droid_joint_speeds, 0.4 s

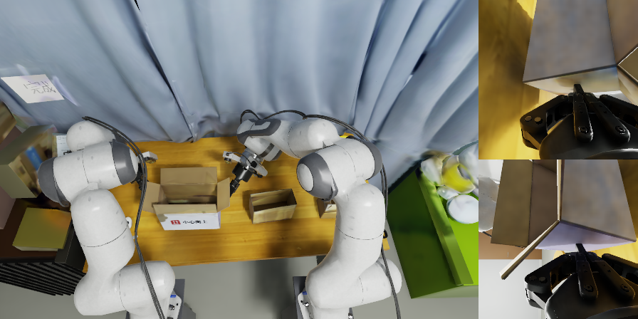R joints 8 33 15 -115 48 97 107, 338 58 128, -73 57 -38, 44 -3 -90, 0. L joints 11 32 9 -114 -25 79 -85, 347 312 130, -69 -63 -36, -45 -3 89, 0. Camera -134 10 1202, 53 -2 -85, -2 -100 0

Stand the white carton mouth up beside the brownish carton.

[0.00, 0.02, 0.00, 0.01, -0.01, 0.00, 0.00, 1.00, -0.01, 0.01, 0.01, 0.00, 0.00, 0.01, 0.00, 1.00]
